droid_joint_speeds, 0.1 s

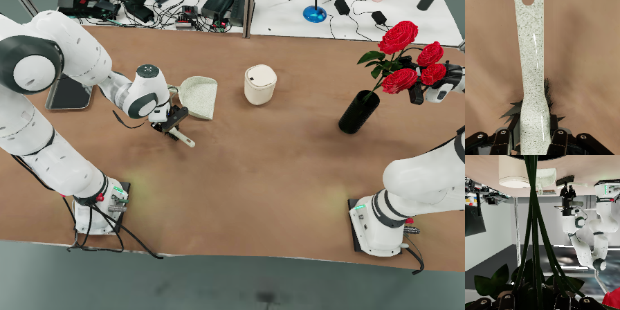R joints -8 6 -25 -136 69 69 35, 423 -483 352, 8 100 0, -100 8 -1, 37. L joints -37 4 3 -161 2 165 93, 317 318 50, 0 -1 -100, -78 63 0, 35. Camera -289 14 1030, 45 2 -89, 7 -100 1

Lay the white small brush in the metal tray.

[0.00, 0.35, 0.02, 0.05, 0.01, 0.00, -0.29, 1.00, 0.11, -0.32, 0.08, -0.03, 0.04, -0.31, -0.17, 0.99]
